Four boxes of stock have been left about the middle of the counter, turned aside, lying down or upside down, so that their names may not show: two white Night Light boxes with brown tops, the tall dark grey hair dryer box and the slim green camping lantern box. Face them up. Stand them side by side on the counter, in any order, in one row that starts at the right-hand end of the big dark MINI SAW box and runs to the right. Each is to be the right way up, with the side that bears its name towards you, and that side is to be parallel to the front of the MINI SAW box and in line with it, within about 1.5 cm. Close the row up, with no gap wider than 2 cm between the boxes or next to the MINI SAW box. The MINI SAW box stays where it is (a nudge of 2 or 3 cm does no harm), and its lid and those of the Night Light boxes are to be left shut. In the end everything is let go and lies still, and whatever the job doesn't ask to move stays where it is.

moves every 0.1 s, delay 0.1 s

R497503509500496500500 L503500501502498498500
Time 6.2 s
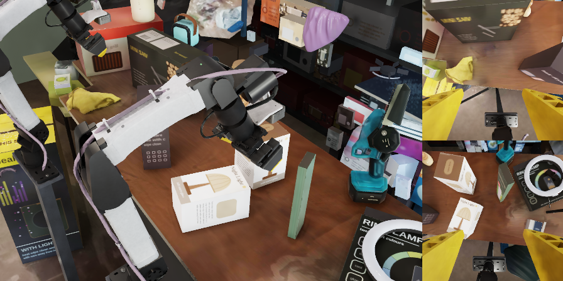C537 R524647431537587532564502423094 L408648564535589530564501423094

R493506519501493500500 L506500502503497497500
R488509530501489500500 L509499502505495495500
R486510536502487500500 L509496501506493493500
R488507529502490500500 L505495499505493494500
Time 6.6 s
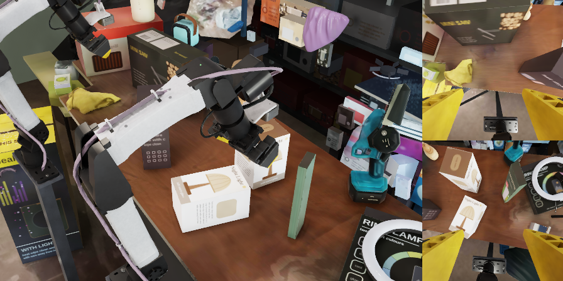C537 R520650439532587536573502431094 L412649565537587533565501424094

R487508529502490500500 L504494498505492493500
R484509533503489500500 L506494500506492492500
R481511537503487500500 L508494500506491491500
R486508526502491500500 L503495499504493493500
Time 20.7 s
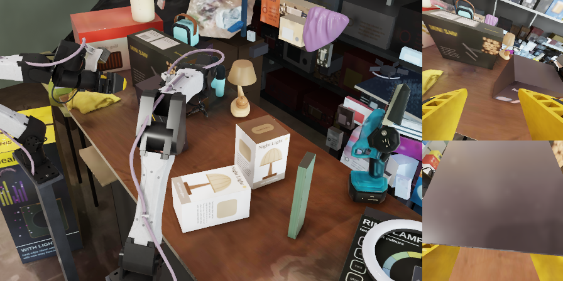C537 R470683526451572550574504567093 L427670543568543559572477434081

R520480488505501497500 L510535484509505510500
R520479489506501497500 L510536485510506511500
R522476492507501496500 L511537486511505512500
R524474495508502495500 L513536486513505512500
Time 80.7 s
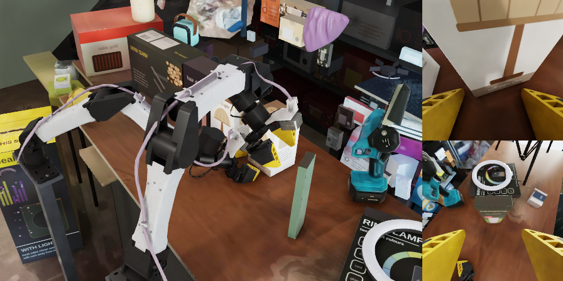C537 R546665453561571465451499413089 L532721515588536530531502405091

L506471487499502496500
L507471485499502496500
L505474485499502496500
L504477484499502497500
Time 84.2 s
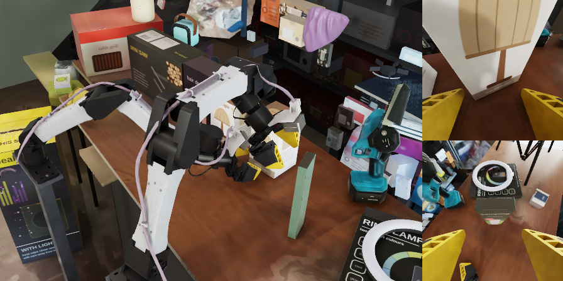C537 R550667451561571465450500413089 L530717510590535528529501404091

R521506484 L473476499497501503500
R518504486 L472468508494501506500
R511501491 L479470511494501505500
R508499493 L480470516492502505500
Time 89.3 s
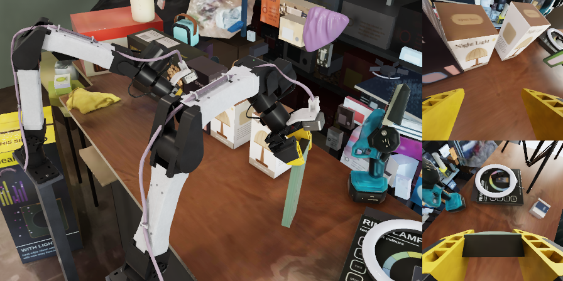C537 R554663451561574473464496407059 L484681531575567501526473407091

R479480527504482503490
R480480527504482502490
R479482532504481501490
R483484529503484500490
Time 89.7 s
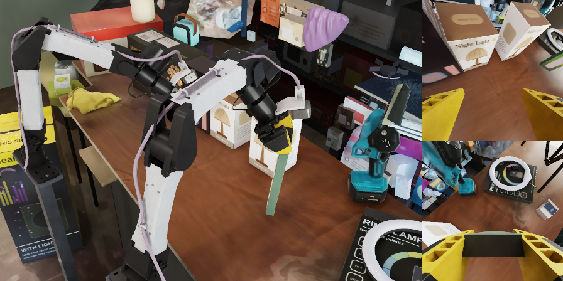C537 R547661460562577485482496402059 L484681531575567501526473407091

R482485535504482500490
R482485538504481499490
R484485535504483498490
R482487538504482498490
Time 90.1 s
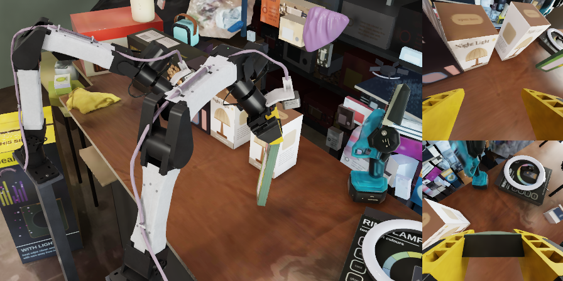C537 R542660470563578497500496400059 L484681531575567501526473407091

R482488541503481497490
R482490540503482497490
R481493542502481498490
R482497544502481498490
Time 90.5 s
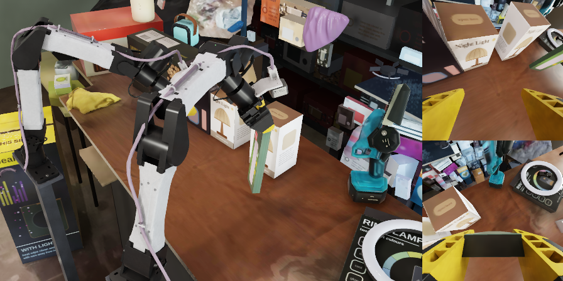C537 R536658481564576510517498401059 L484681531575567501526473407091

R483500544501482498490
R482504547501482499490
R482509549500481499490
R485510544500483500490
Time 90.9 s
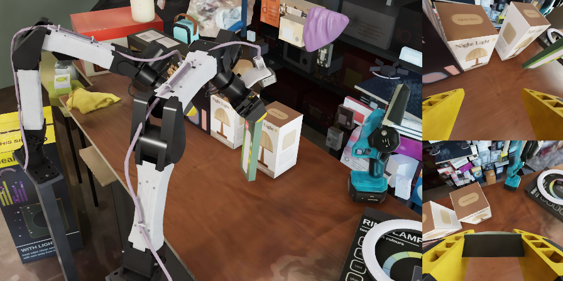C537 R531658493564574523534500406059 L484681531575567501526473407091

R483510544500482499490
R482509546500482499490
R485507538500485499490
R485509535500486500490
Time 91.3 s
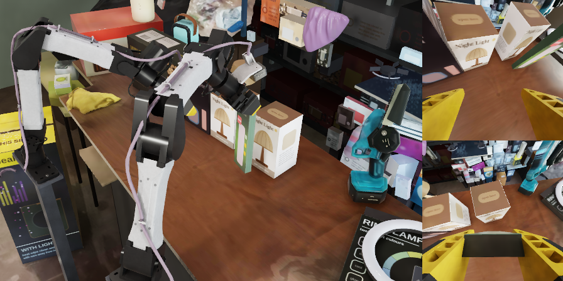C537 R526661505561573532548499412059 L484681531575567501526473407091

R487508534501487500490
R488506531501488500490
R487506530501489500490
R488505528501490500490
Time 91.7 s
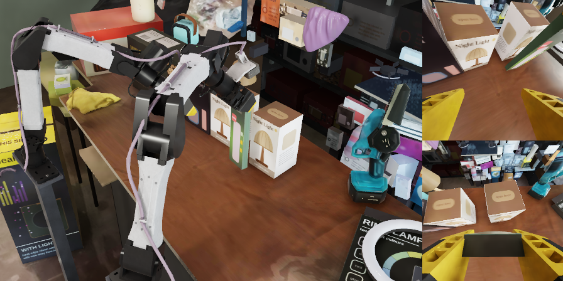C537 R523663511558572538556498417059 L484681531575567501526473407091

R490504526502491500490
R491504523502492500490
R493503519502493500490
R492504518501494501490
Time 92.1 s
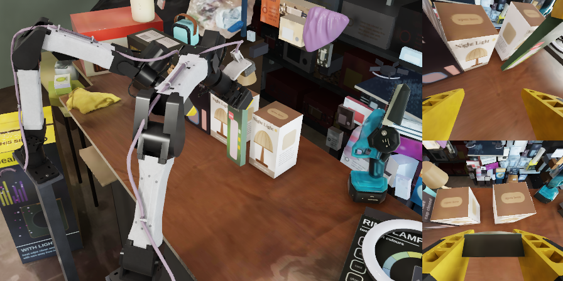C537 R522663515557571542561499421060 L484681531575567501526473407091

R492506518500494501490
R491507520501493501490
R491506520501493501490
R492504518501494501490
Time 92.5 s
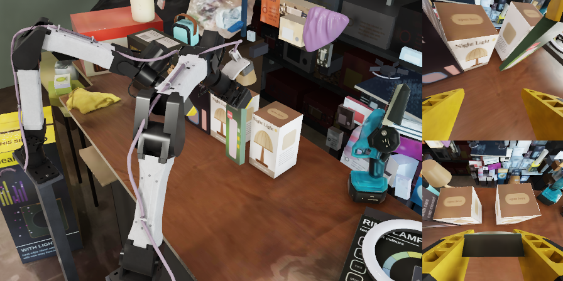C537 R521663517555571544563499423060 L484681531575567501526473407091

R493505515501495501490
R494504514501496501490
R495503513501497501490
R495503512501497501490
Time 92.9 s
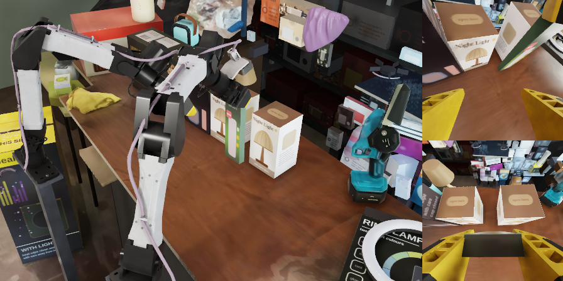C537 R520664518555571545564498424060 L484681531575567501526473407091

R495503512501497501490
R495503509501497501490
R497501507
R499498504
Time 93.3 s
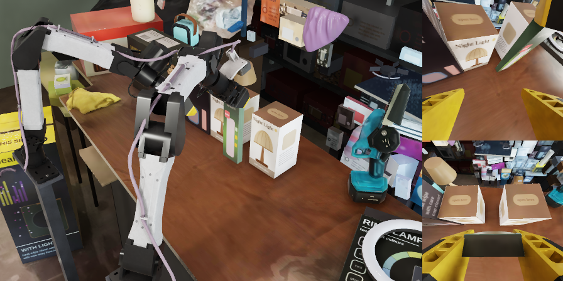C537 R519665520553571546566499425060 L484681531575567501526473407091

R500498502
hold
hold
hold
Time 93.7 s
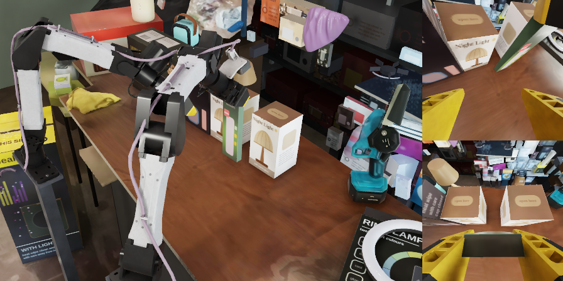C537 R519665521553571547567500426060 L484681531575567501526473407091

hold
R505502501
R509504504
R511505506499500501490
R511506507
R514506505
R516506503
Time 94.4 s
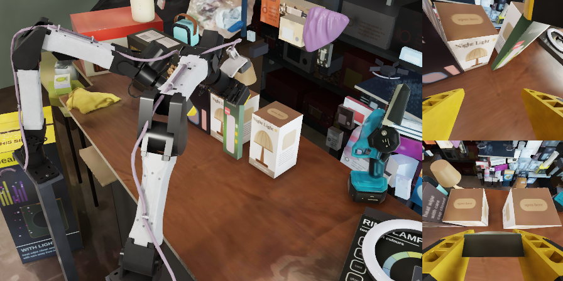C537 R520666525552570549568500427060 L484681531575567501526473407091

R518505503
R517505504
R516505504
R516505504
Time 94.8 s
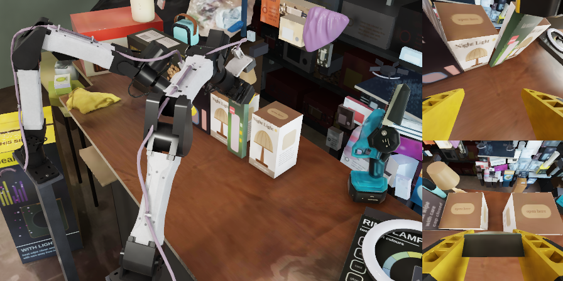C537 R524667529552570548568500427060 L484681531575567501526473407091

R513504501
R511506501
R509506501
R508507501
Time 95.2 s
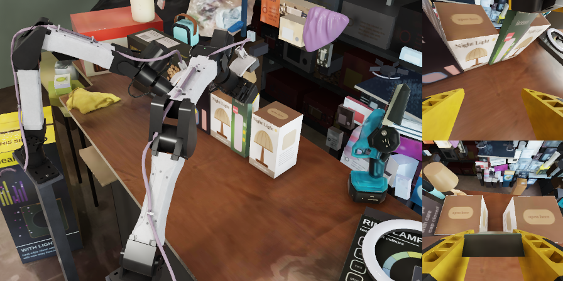C537 R526668531552570548568500427060 L484681531575567501526473407091

R507509499
R505511497
R504512497
R504513495498501502490
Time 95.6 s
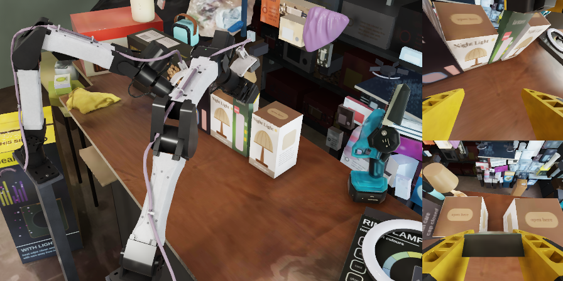C537 R527670532552570549568500427060 L484681531575567501526473407091

R503509493498501502490
R503507493
R503506493
R503506493498501502490
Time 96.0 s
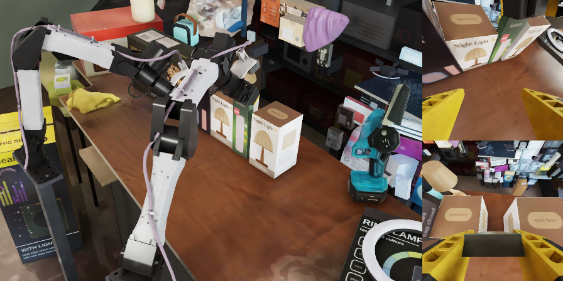C537 R527670532552570548568499427060 L484681531575567501526473407091

R503506493498501502490
R503505493
R502505494
R502505494
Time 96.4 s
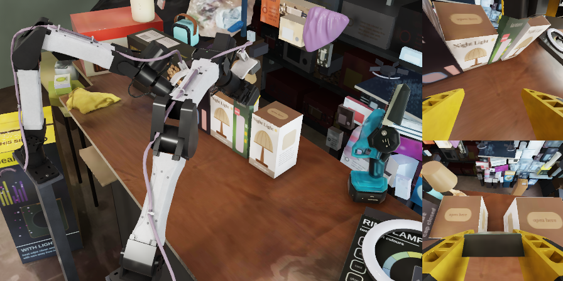C537 R528670532552570549568500427060 L484681531575567501526473407091

R501505495
R501505496
R500505497
R500504497
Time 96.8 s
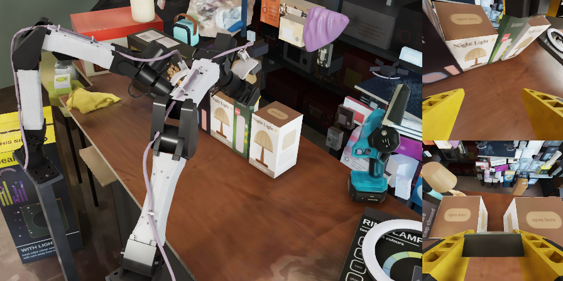C537 R528670531552570549568501427060 L484681531575567501526473407091

R500504498
R500503498
R501503498
R501503498
R501503499
R500503499
R500503499
R500500499
R500498498
R502495497
R503493498
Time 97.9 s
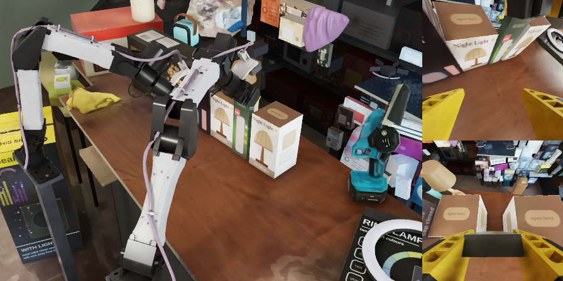C537 R528671530551572547568500426060 L484681531575567501526473407091

R504494499
R505494501
R505494501
R504495501
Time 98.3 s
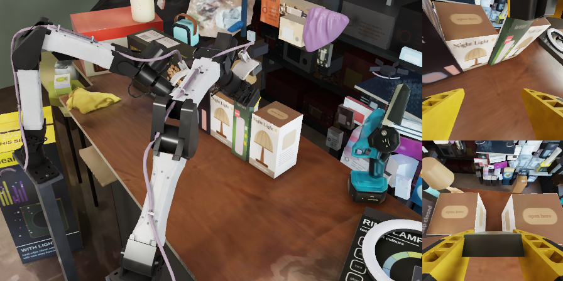C537 R528671529551572547568500426060 L484681531575567501526473407091

R504497501
R504500501
R504501501
R504503501
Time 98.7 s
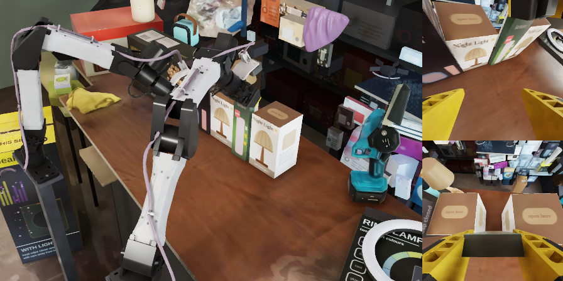C537 R528671529551572547568500426060 L484681531575567501526473407091

R504502501
R504503501
R504502502
R504503502
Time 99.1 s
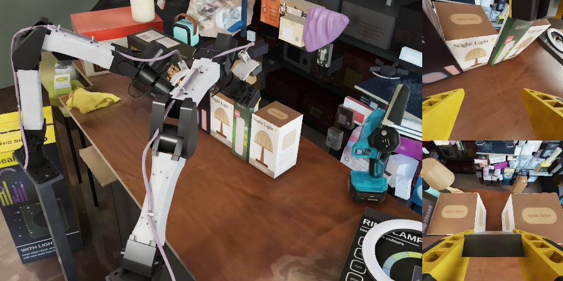C537 R528670529551572547568501426060 L484681531575567501526473407091

R504502502
R504503502
R504503502
R504503502
R504503502500500499534
R504503502500500499534
R504502502501500499527
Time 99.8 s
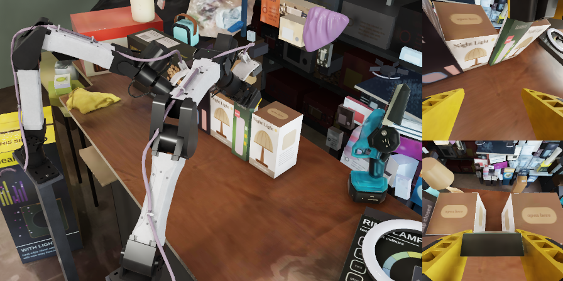C537 R529672528551573545567499426092 L484681531575567501526473407091

R500496506503500499500
R497494508503499499500
R497493507503499499500
R497493507503499499500
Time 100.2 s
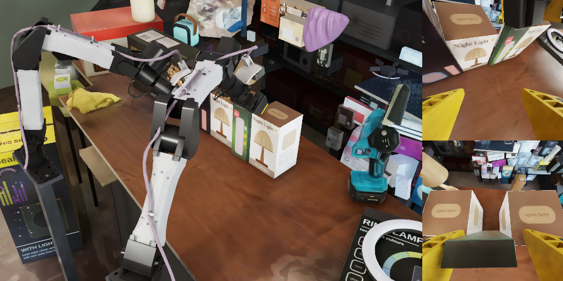C537 R530673527551573545567499426092 L484681531575567501526473407091

R493491501
R488489495
R483489487
R477482481
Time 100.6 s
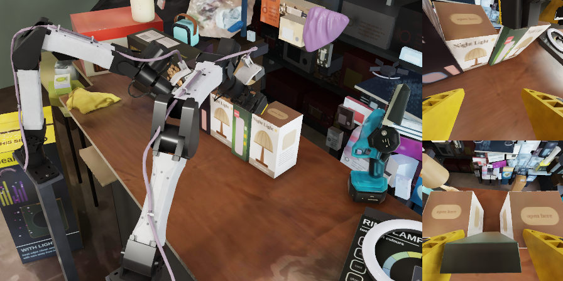C537 R529676527551573545567498426092 L484681531575567501526473407091

R475472478503500500500
R476470478504501499500
R476470475505502499500
R477471473504502499500
